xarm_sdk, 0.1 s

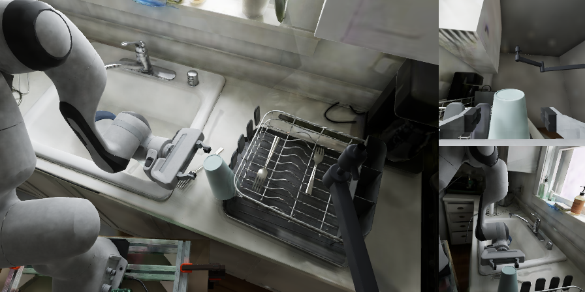R 256 -280 139, -36 -89 28, -92 38 3, 77. Camera -113 -349 848, 51 2 -86, 4 -100 0
arm.set_servo_cartesian([256.0, -279.6, 139.5, 5.4, -73.7, 62.2])
arm.set_gripper_position(844)

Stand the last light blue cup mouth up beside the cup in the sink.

arm.set_servo_cartesian([243.0, -312.3, 133.5, 4.2, -74.1, 63.7])
arm.set_gripper_position(846)
